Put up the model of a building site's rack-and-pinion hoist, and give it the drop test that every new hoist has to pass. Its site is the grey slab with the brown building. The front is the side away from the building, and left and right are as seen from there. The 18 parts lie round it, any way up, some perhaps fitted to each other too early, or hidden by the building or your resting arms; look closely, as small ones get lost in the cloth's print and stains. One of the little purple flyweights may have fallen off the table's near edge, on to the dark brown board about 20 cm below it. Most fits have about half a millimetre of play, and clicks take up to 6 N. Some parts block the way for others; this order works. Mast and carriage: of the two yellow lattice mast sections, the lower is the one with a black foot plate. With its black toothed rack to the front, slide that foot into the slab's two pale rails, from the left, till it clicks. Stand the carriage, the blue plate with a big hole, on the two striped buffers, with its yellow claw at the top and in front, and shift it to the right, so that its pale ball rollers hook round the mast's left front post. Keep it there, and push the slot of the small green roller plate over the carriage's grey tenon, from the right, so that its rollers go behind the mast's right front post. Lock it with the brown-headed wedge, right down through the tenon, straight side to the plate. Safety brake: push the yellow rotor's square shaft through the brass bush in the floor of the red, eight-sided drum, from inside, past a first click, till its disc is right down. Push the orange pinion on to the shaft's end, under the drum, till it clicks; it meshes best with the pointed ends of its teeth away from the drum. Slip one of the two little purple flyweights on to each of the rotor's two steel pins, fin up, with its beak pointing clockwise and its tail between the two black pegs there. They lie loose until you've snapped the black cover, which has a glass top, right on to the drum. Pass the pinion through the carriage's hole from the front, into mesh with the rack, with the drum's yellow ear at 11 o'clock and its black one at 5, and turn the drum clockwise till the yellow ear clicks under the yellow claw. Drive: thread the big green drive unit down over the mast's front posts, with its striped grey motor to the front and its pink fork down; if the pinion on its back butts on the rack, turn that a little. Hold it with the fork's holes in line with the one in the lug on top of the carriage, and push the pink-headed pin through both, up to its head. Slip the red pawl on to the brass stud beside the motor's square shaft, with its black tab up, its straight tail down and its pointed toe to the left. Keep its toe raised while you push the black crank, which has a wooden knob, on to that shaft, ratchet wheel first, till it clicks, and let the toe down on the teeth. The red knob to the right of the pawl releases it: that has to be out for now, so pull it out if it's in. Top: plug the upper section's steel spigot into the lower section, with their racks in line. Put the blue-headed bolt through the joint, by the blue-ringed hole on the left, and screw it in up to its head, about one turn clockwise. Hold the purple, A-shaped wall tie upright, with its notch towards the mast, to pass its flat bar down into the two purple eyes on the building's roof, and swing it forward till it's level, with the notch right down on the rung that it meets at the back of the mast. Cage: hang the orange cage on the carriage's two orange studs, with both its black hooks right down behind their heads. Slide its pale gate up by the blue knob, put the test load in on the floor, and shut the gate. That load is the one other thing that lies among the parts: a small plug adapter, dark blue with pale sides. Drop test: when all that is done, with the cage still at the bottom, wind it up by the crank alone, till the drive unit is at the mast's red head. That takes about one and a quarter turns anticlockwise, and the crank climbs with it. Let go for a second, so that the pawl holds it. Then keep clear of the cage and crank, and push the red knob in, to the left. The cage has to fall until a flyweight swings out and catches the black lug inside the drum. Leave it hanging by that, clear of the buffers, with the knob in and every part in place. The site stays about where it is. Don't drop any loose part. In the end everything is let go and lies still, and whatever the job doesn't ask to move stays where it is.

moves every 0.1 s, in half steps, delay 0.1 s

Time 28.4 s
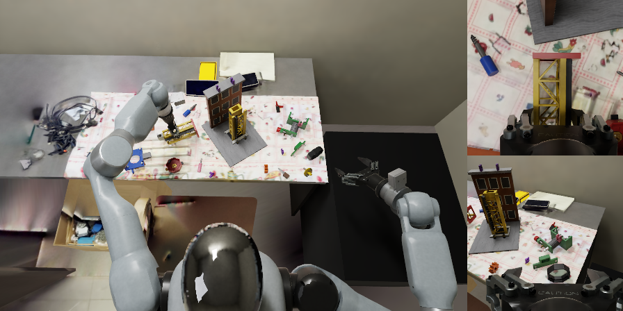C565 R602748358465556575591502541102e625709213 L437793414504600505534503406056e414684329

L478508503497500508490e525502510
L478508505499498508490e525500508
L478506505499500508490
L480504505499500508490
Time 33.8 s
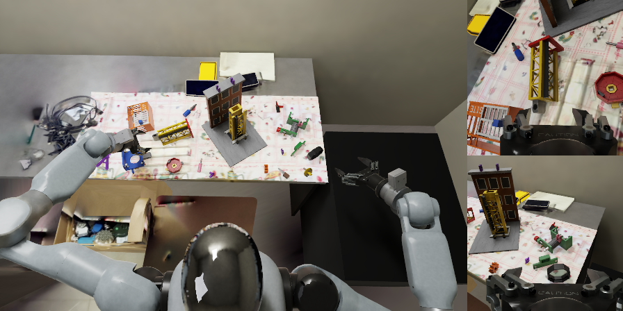C565 R602748358465556575591502541102e625709213 L410778396526581552536542417066e366678280

L496500470529482510500
L494502472529482512500
L496502472527484514500
L496504474525486518500
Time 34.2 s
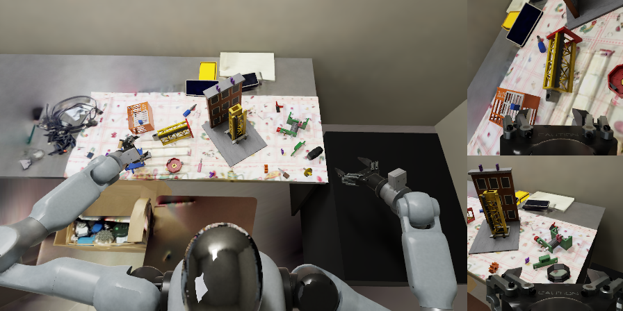C565 R602748358465556575591502541102e625709213 L406777392509568572542563435066e360684266

L494506476525488520500
L494506476525488520500
L492508476524488524500
L494510476524492526500
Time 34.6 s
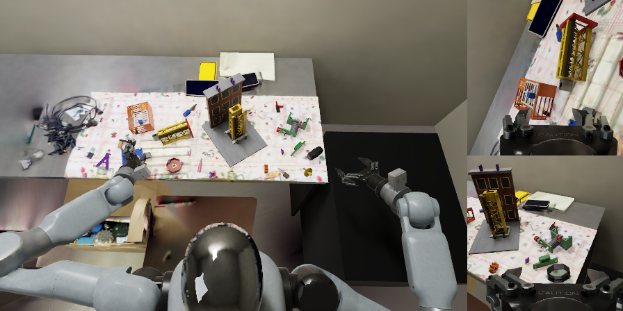C565 R602748358465556575591502541102e625709213 L403776389490552585537581455066e360688265

L495510478524494526500
L489512479522494527500e516504563
L491510483522496527500e521508571
L489514483520498531500
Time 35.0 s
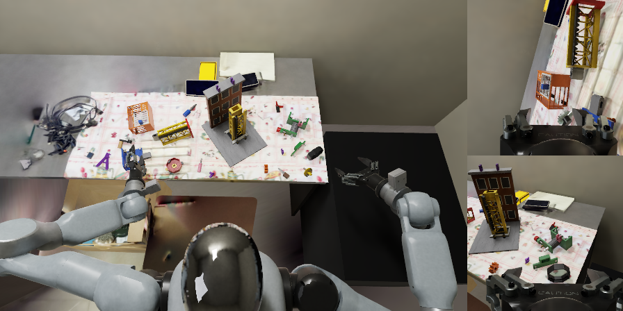C565 R602748358465556575591502541102e625709213 L400776385477531592521594474066e362690275

L474522472520496531500
L466526464522498529500
L459540459511498517500
L459546461
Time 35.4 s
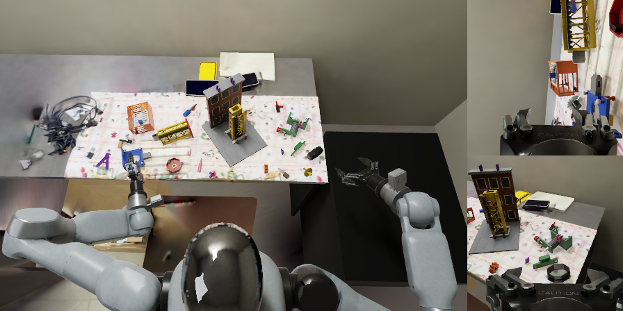C565 R602748358465556575591502541102e625709213 L395781379471512595502599488066e365697284

L461542462
L470534470
L476530478
L481530481
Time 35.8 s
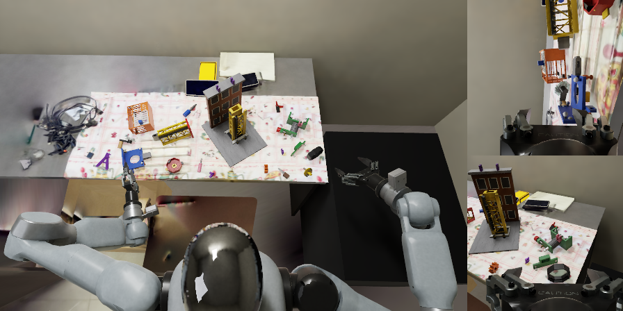C565 R602748358465556575591502541102e625709213 L389788372470511595501599489066e365701282

L483530483
L487524489e495518484
L489520491e493518478
L485514491
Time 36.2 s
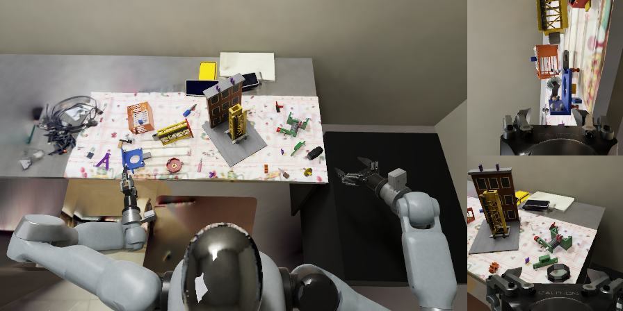C565 R602748358465556575591502541102e625709213 L386793369470511595501599489066e364704282

L492510495
L494512494
L494512494
L494512494e495512482
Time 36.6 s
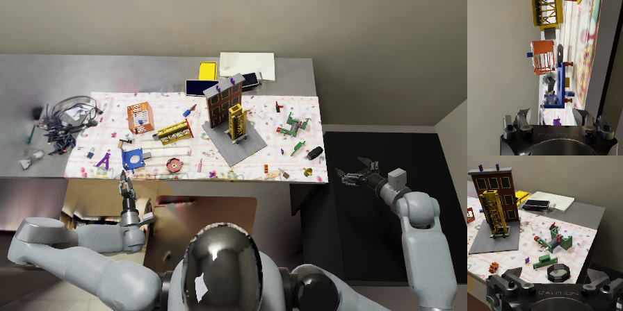C565 R602748358465556575591502541102e625709213 L384796367470511595500599489066e364706280

L496508496e493512478
L492502499
hold
hold
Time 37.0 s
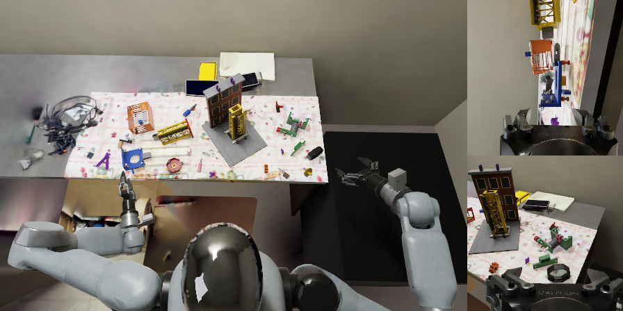C565 R602748358465556575591502541102e625709213 L384797367470511595501599489066e363708278

hold
hold
L495502518500502500486
L492504533500502500486
L490502535502500502490
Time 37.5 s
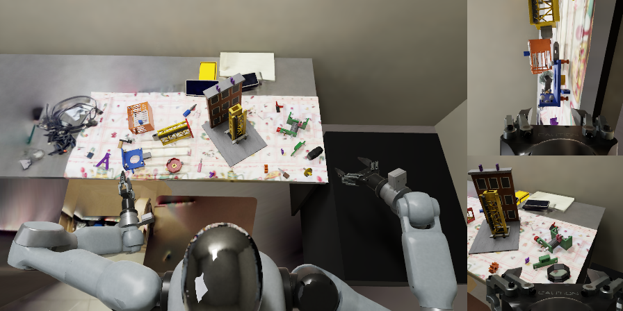C565 R602748358465556575591502541102e625709213 L383798369471511595500599488059e363708278

L494502524
L495504520e500508496
L495504516e497508492
L493500514
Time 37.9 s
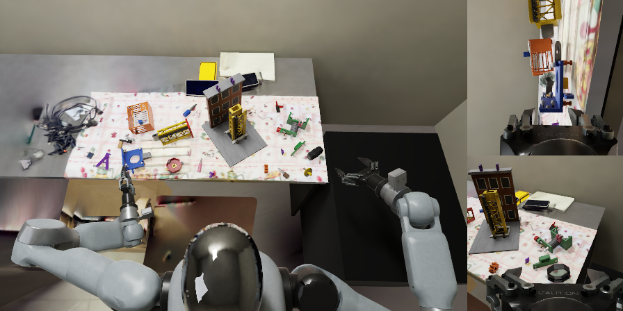C565 R602748358465556575591502541102e625709213 L382798374471510595500599489053e364709280

L495502512
L497502514
L497502516
L499500512
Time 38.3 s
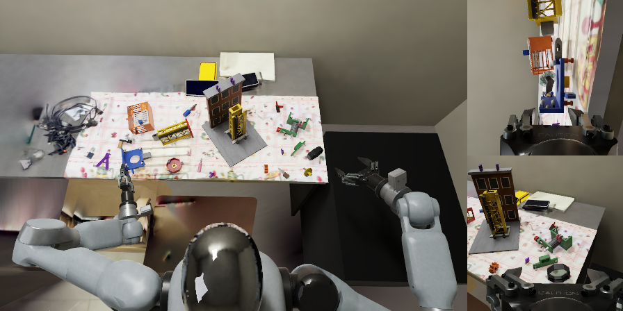C565 R602748358465556575591502541102e625709213 L381799376471510595500599489053e364709280

L500500504
L500502502
hold
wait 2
L500500500500500498460
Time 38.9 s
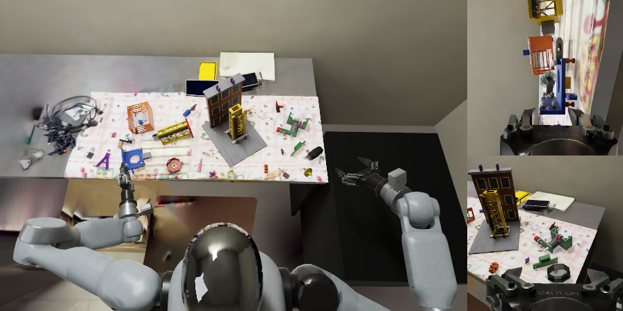C565 R602748358465556575591502541102e625709213 L380799378471510595499599489053e365709281

L500500500500500500460
L500500500500500500460
L500500498500500500464
L500500500500500500464
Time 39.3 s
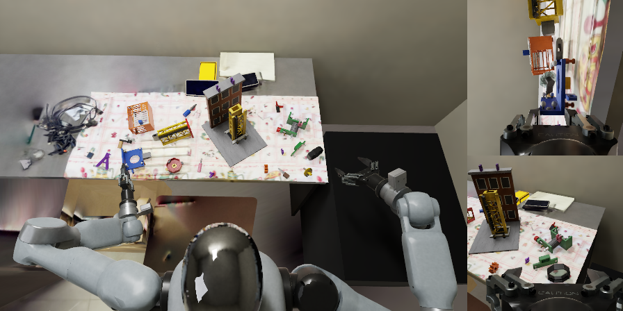C565 R602748358465556575591502541102e625709213 L380799378471510595500599489038e364709280

L500500500500500500464
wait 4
L498476502
L496452504
L494434526496500498490
L493436545488500495490
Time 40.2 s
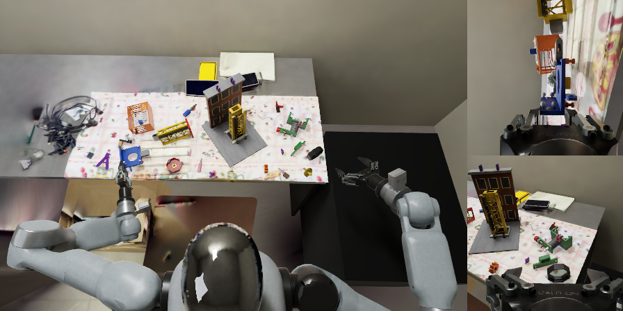C565 R602748358465556575591502541102e625709213 L379793379470512595500599488038e363705276

L499450538479500491490
L503478518471498490490
L507488508467498488490
L509484511467498488490
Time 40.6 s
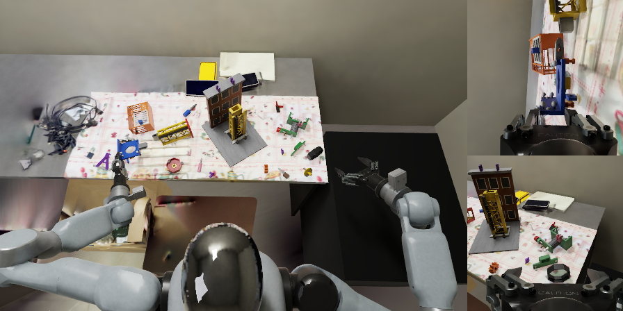C565 R602748358465556575591502541102e625709213 L379786385471532590507595469038e360696267

L507484514467498488490
L509486515469500488490
L505484516469498488490
L501486516467498490490
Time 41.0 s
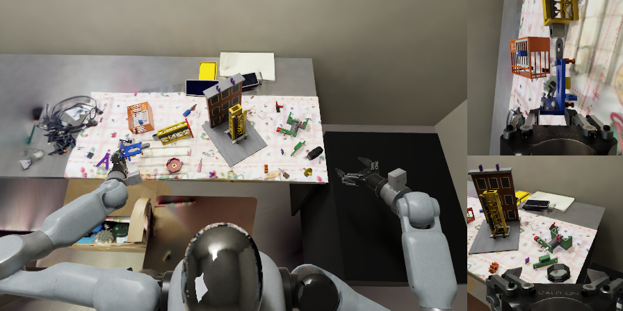C565 R602748358465556575591502541102e625709213 L381786387474557578516582445038e359691263

L503484520469498490490
L503486520469496490490e517452551
L503490520467496490490e524444563
L501492518467498490490
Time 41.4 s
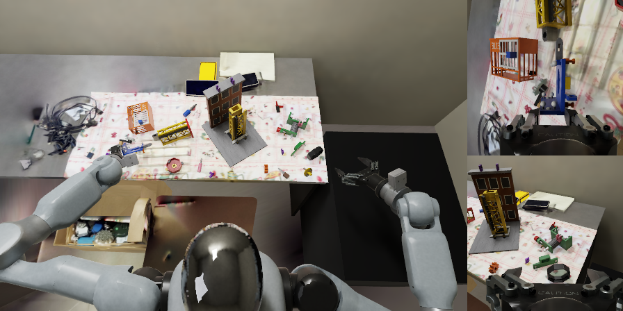C565 R602748358465556575591502541102e625709213 L383784389479577560523564427038e362684271

L499494516467498490490
L499492518467498490490
L501492522467496490490
L501494522467496492490e558460584
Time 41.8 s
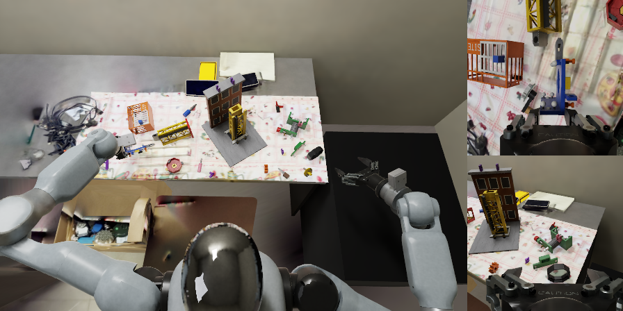C565 R602748358465556575591502541102e625709213 L385784390486592538528540413038e369676285

L501496520471496492490e559468580
L497496518474496494490
L493500513480496495490
L497498512482498495490
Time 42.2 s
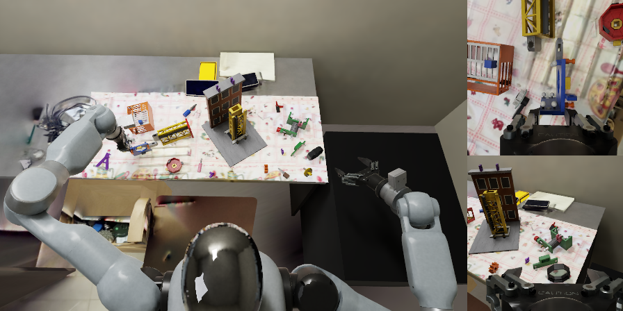C565 R602748358465556575591502541102e625709213 L388784393493598517532518407038e380671301

L503500512480498493490
L505498516480498493490
L497496514490498497490
L493496511
